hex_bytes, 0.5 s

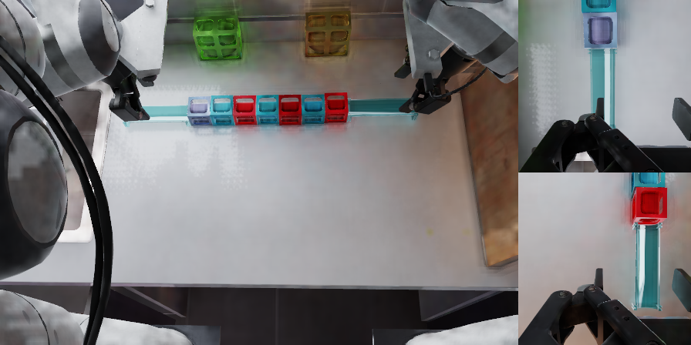R 201 774 460, -39 92 -1, 0 1 100, 67. L -256 777 462, 14 99 -1, -3 0 -100, 66. Camera 912, -6 92 38, 100 7 0

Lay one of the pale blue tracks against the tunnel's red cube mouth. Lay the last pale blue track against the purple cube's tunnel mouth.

8008068008008008003DE80C81080D7E48068003EF
